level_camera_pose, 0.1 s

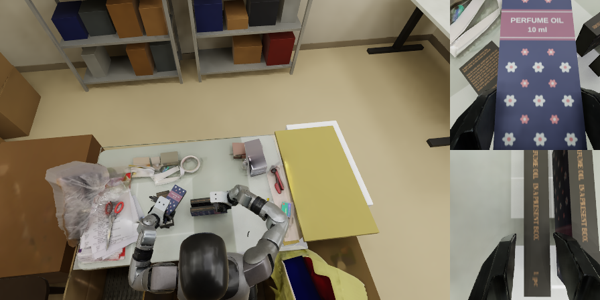R -50 1057 376, -55 83 -5, -10 0 99, 31. L -264 1028 361, 25 72 65, 87 13 -48, 61. Camera 1124, -1 84 54, 100 2 0
R488764344445583495490500599031 L434757340525572565587513452061

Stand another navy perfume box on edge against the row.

R487759344445583494492501600031 L438755339523568569578530445047
